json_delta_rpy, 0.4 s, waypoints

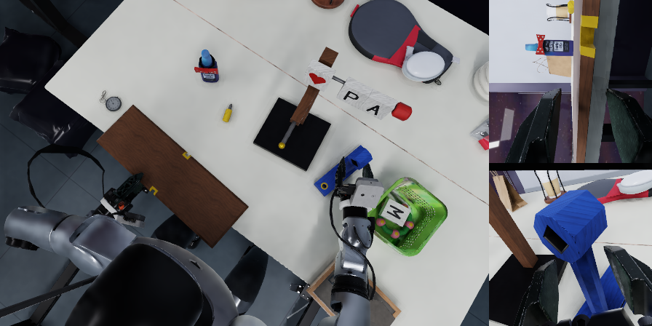R 411 -139 105, 85 50 -16, 50 -86 -2, 44. L 108 249 2, 99 -10 -3, -3 0 -100, 34. Camera 137 -44 833, 18 13 -98, 59 -81 0

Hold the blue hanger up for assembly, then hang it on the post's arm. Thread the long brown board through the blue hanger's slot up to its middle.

{"right": {"position": {"x": 4.2, "y": 0.1, "z": -2.7}, "rotation": {"roll": -0.4, "pitch": 0.2, "yaw": 0.0}, "grip": 0.00}, "left": {"position": {"x": 7.3, "y": 2.4, "z": 0.9}, "rotation": {"roll": -0.1, "pitch": -0.3, "yaw": 0.8}, "grip": 0.00}}
